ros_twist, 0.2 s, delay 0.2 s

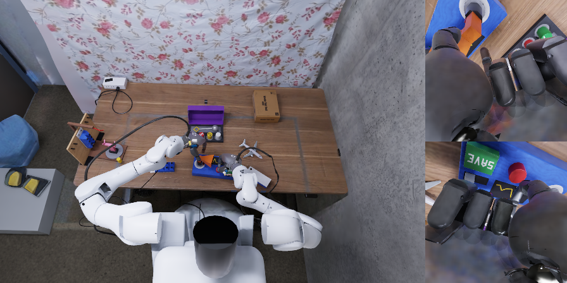R 388 -38 84, -8 30 -95, -95 27 16, 0, tips -48 -160 222, -50 -164 224, -21 -142 134, -1 -145 130, 17 -146 120. L 429 53 135, -20 6 -98, 94 -27 -21, 39, tips -78 144 216, -80 196 217, -35 150 115, -16 152 116, 7 158 113. Camera -142 16 1306, 49 -2 -87, 0 -100 2

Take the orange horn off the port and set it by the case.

right_twist: {linear: {x: 0.000, y: 0.000, z: 0.000}, angular: {x: 0.00, y: 0.00, z: 0.00}}
right_gripper: {position: 0.000}
right_thumb: {thumb_x: 0.000, thumb_y: 0.000, thumb_z: 0.000}
right_index: {index_x: 0.000, index_y: 0.000, index_z: 0.000}
right_middle: {middle_x: 0.000, middle_y: 0.000, middle_z: 0.000}
right_ring: {ring_x: 0.000, ring_y: 0.000, ring_z: 0.000}
right_little: {little_x: 0.000, little_y: 0.000, little_z: 0.000}
left_twist: {linear: {x: -0.006, y: 0.004, z: -0.029}, angular: {x: 0.00, y: 0.02, z: 0.00}}
left_gripper: {position: 0.038}
left_thumb: {thumb_x: 0.000, thumb_y: 0.000, thumb_z: 0.000}
left_index: {index_x: 0.000, index_y: 0.000, index_z: 0.000}
left_middle: {middle_x: 0.000, middle_y: 0.000, middle_z: 0.000}
left_ring: {ring_x: 0.000, ring_y: 0.000, ring_z: 0.000}
left_little: {little_x: 0.000, little_y: 0.000, little_z: 0.000}
